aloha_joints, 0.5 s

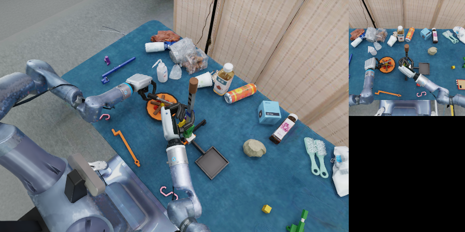R joints 40 -90 31 -97 -103 37 -113, 451 -13 257, 97 -4 -25, 4 100 0, 13, tips -6 97 110, -21 114 140, -24 79 88, -41 80 80, -57 82 66. L joints -37 -98 -43 -107 11 83 67, 448 209 92, 22 -47 -86, 92 39 2, 20, tips 0 98 118, 19 116 147, 19 78 80, 37 82 73, 54 83 64. Camera 181 -221 850, 32 34 -89, 73 -68 0
[-0.640, -1.711, -0.755, -1.866, 0.199, 1.443, 1.165, 0.21, 0.000, 0.098, 0.118, 0.019, 0.116, 0.147, 0.019, 0.078, 0.080, 0.037, 0.082, 0.073, 0.054, 0.083, 0.064, 0.705, -1.576, 0.545, -1.699, -1.790, 0.651, -1.980, 0.14, -0.006, 0.097, 0.110, -0.021, 0.114, 0.140, -0.024, 0.079, 0.088, -0.041, 0.080, 0.080, -0.057, 0.082, 0.066]

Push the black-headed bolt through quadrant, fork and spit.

[-0.687, -1.594, -0.699, -1.847, 0.185, 1.140, 1.188, 0.00, 0.000, 0.098, 0.118, 0.019, 0.116, 0.147, 0.019, 0.078, 0.080, 0.037, 0.082, 0.073, 0.054, 0.083, 0.064, 0.705, -1.576, 0.545, -1.699, -1.790, 0.651, -1.980, 0.00, -0.006, 0.097, 0.110, -0.021, 0.114, 0.141, -0.024, 0.079, 0.088, -0.041, 0.080, 0.079, -0.057, 0.083, 0.066]
